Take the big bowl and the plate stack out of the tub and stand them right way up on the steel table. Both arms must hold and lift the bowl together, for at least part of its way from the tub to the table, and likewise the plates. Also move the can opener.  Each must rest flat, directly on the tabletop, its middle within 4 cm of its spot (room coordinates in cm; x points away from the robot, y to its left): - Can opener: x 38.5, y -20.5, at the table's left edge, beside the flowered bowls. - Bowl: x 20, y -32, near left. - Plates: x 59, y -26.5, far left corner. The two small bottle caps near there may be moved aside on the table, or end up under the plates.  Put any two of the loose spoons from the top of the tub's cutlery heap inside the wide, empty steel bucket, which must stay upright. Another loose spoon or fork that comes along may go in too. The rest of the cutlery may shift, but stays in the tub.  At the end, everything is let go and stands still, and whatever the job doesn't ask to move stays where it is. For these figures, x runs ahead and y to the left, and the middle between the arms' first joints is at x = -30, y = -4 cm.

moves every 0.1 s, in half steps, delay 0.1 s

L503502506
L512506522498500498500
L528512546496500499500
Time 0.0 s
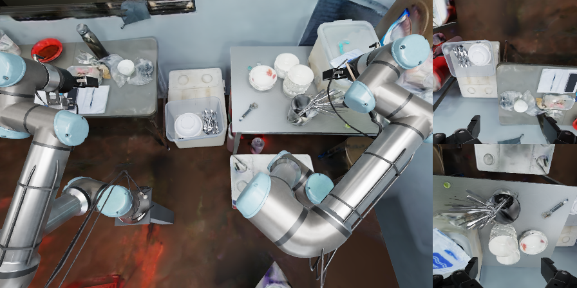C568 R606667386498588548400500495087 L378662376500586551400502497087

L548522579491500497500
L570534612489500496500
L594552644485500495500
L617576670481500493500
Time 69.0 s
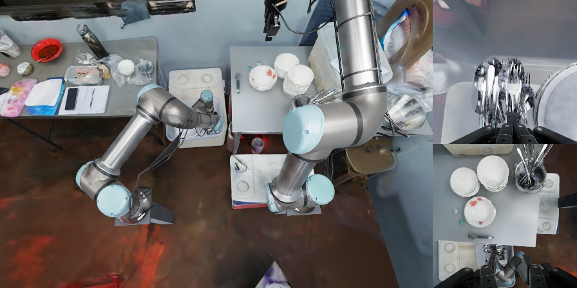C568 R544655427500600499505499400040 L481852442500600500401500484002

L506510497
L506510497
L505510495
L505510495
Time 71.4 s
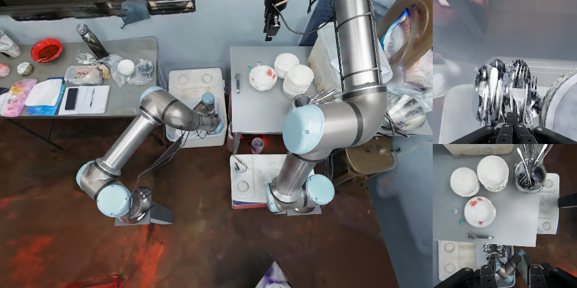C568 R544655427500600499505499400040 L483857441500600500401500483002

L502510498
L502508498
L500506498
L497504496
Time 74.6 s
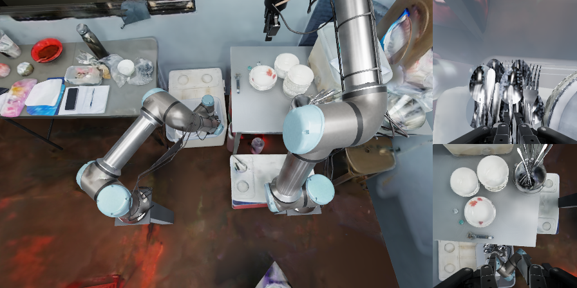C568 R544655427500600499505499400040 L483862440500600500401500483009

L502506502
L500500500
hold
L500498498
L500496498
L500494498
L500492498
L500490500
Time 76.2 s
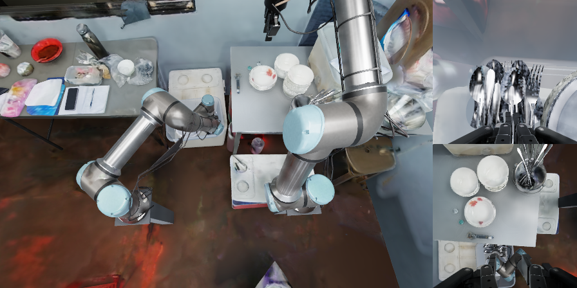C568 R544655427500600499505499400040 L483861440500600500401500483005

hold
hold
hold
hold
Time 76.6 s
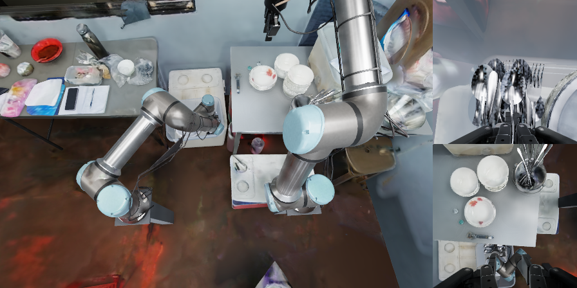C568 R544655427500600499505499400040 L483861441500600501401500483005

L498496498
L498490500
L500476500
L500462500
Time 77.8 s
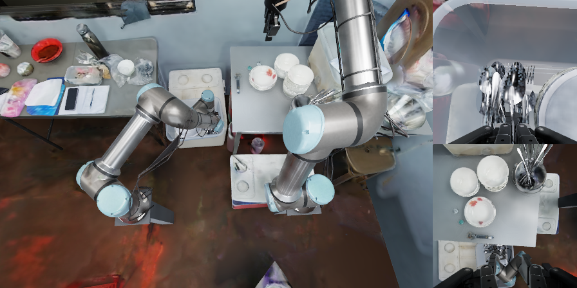C568 R544655427500600499505499400040 L483849440500600501401500483005

hold
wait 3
L500474500
L500446502
L498402500
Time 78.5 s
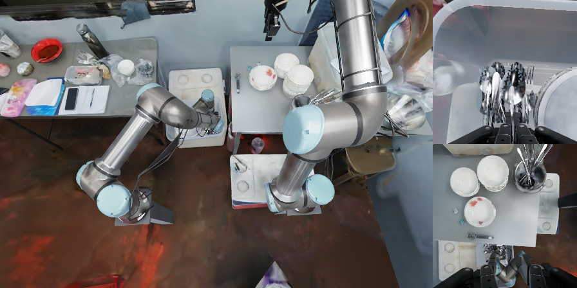C568 R544655427500600499505499400040 L483847440500600501401500483005

L498368500
L500340500502504498495
L500324500503508495495
L504314497509520492495
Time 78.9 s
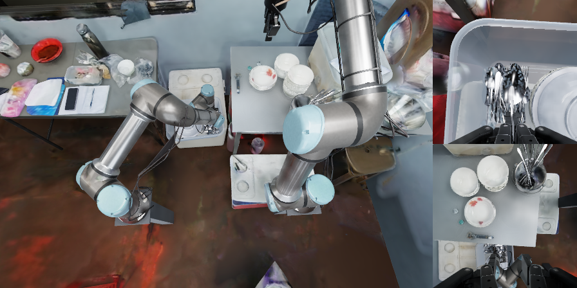C568 R544655427500600499505499400040 L483831440500600501401500484005

L504358497509518492495
L505356495512526490495
L507352493516532487495
L511336492520540484495
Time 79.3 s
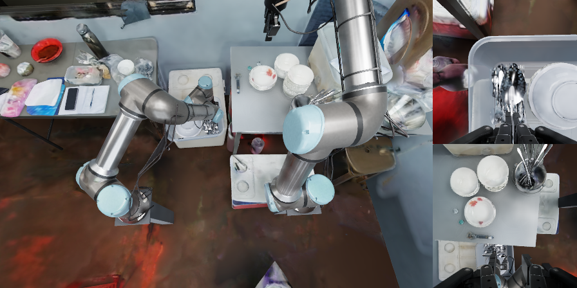C568 R544655427500600499505499400040 L484814440503600504400504491005

L512322490521546482495
L514314489523550482495
L511356492518538485495
L513356492520540484495
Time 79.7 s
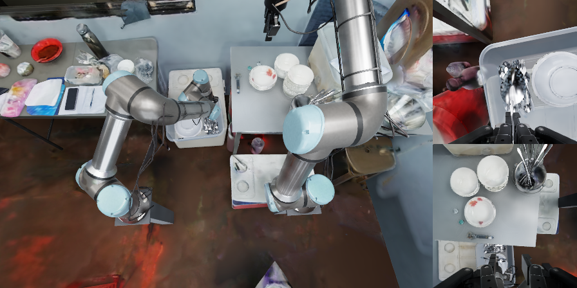C568 R544655427500600499505499400040 L485791439513598512401512512005

L515352491520540484495
L519338491523544482495
L525324490525548481495
L530316487527552479495
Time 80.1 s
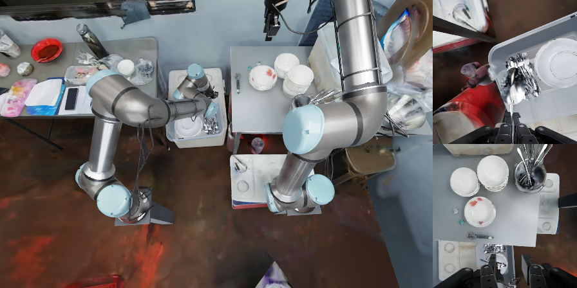C568 R544655427500600499505499400040 L488773438522596517406516530005

L525358490520540484495
L529358489520542484495
L534356488522542484495
L544344486523548482495
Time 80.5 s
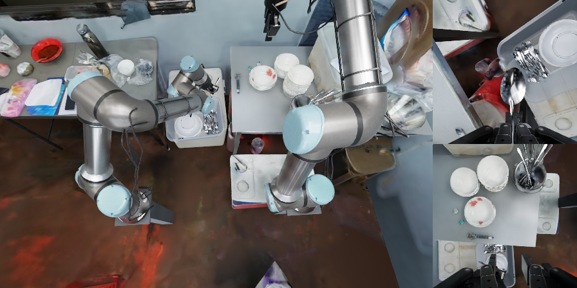C568 R544655427500600499505499400040 L491754437533592520415519549005

L554334484525552479495
L562328483527554479495
L551366487521542482495
L554366486521542482495
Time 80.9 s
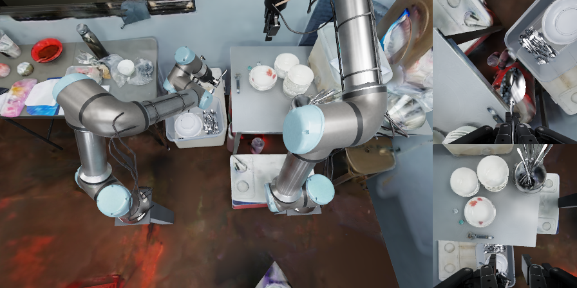C568 R544655427500600499505499400040 L498735435545587521429520567005

L562366485521544482495
L574354483523548482495
L582346482527552479495
L588340481527554479495
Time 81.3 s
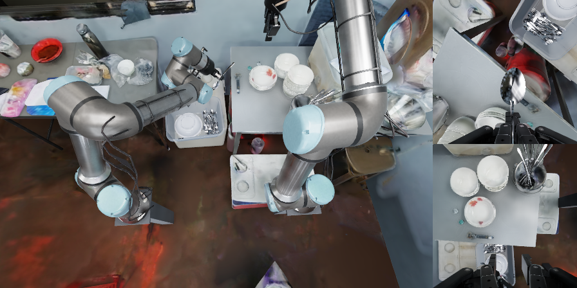C568 R544655427500600499505499400040 L504721433553582520441519579005

L568376484522542484495
L570376484522542484495
L574372483521544482495
L582360482525548479495
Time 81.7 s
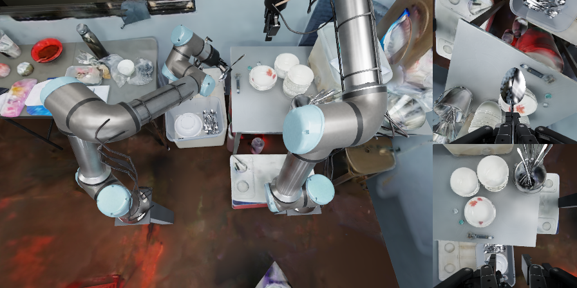C568 R544655427500600499505499400040 L513705431563576516460514590005

L586352479525552479495
L588350479527552479495
L578370480523546482495
L568388484520540484495
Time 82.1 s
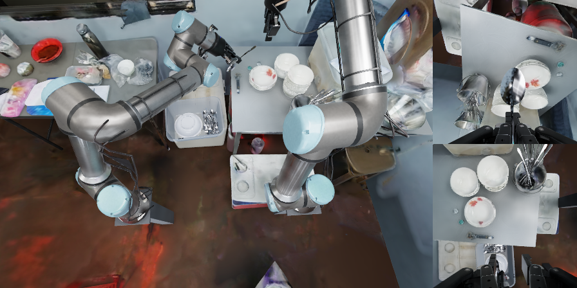C568 R544655427500600499505499400040 L524685428573568509483506598005

L549422489514528489495
L531452492509518492495
L518476497506510497495
L510490498
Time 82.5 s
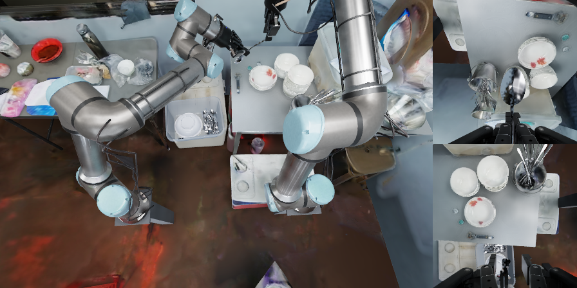C568 R544655427500600499505499400040 L529675427576564504494501600005

L506498501
L504500501
hold
hold
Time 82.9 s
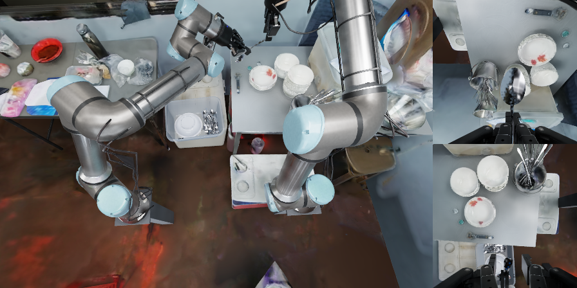C568 R544655427500600499505499400040 L530675427577564504495500600005

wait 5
R496508501
R492516499
R492518499
R489522498
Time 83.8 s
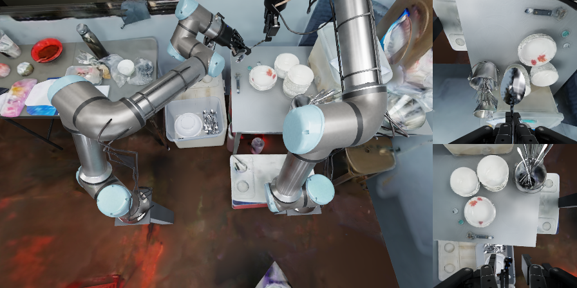C568 R544656427500600499505499400040 L530675427576564504495500600005

R489522498
R489522498
R487522498
R490520500
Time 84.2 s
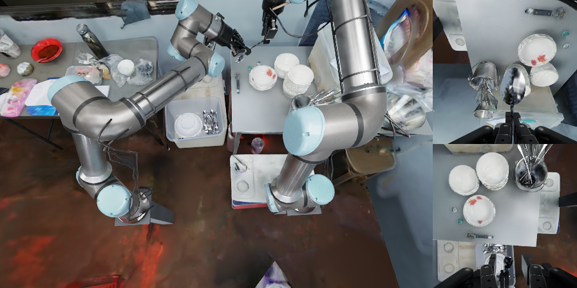C568 R543659427500600499505499400040 L530675427576564504495500600005

R490520500
R490518500
R494514499
R494512499
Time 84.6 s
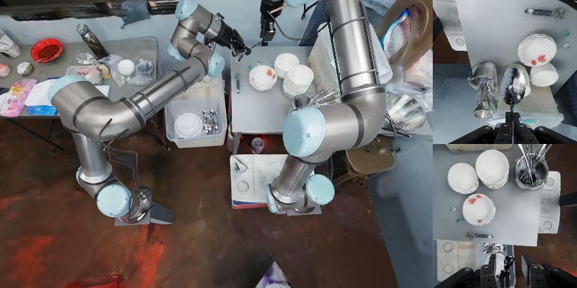C568 R541661427500600499505499400040 L530675427576564504495500600005

R494510499
R494510499
R494510499
R494510499
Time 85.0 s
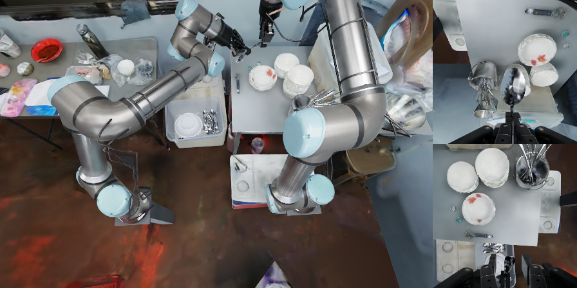C568 R541662427500600499505499400040 L530675427576564504495500600005

R496508499
R496508499
R496506499
R496506499
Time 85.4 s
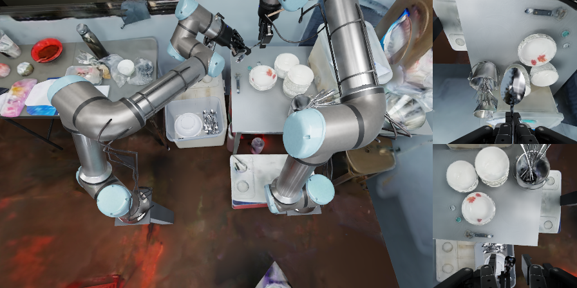C568 R540664427500600499505499400040 L530675427576564504495500600005

R496506499
R496506499
R496506499
R496506499
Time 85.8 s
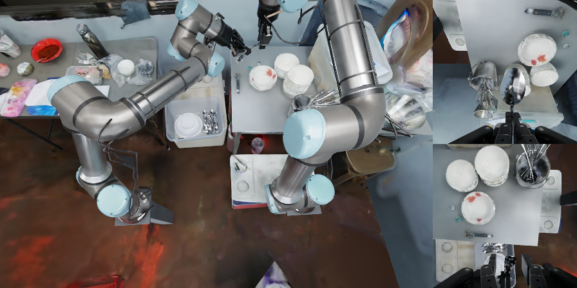C568 R540665427500600499505499400040 L530675427576564504495500600005

R496506499
R496506499
R498506498
R498506498
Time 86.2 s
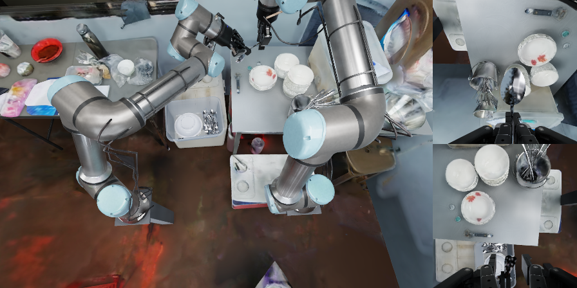C568 R539666427500600499505499400040 L530675427576564504495500600005

R498504498502500500460
R498502498502500500460
R498500498502500500460
hold
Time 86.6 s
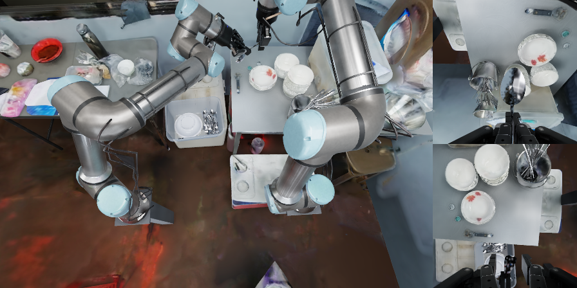C568 R539666427500600500505500400025 L530675427576564504495500600005

R500500498500500500475
R500500498500500500487
R500500498500500500487
R500500498500500500487
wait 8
L500502500500500500520
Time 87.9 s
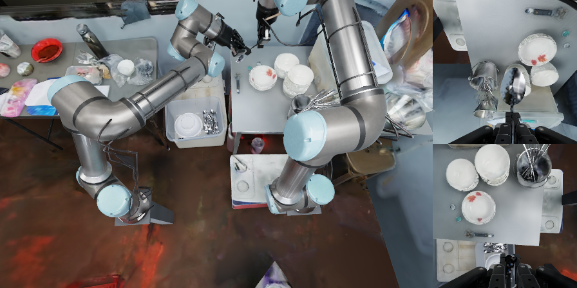C568 R539666427500600500505500400013 L530675427576564504495500600005

L500502500500500500520
L500502500500500500520
L500500500500500500520
L500502500500500500509
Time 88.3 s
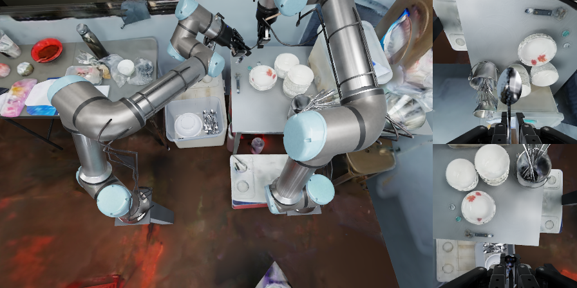C568 R539666427500600500505500400012 L530675427576564504495500600025

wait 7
L486488500
L471476499
L441452500500500500508
L417426500500500500508
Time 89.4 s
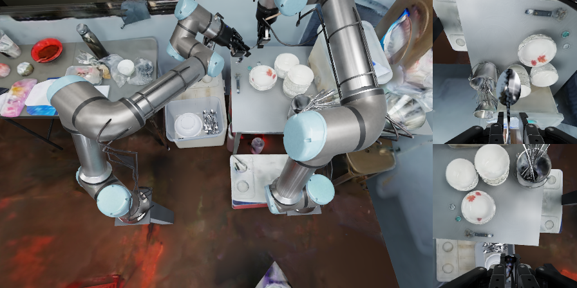C568 R539666426500600500505500400012 L528674427576564504495500600025

L391404505500500500524
L373388508500500500524
L362376510500500498533
L390400509500500498531
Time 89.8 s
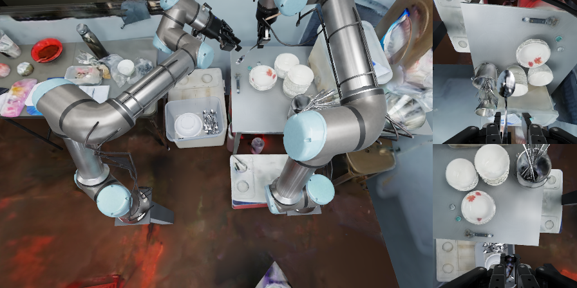C568 R539666427500600500505500400012 L515663428576565503495501600046

L386398508500500498518
L386398510500500500531
L376390510502500500517
L384396510502500500523
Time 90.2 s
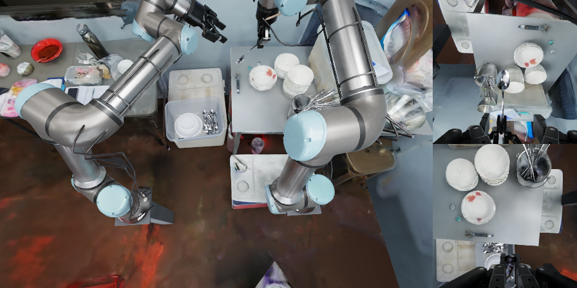C568 R539666427500600500505500400012 L503653429576564503495501600064

L394404508502500500523
L424430505500500500510
L450452503500500500508
L472470501
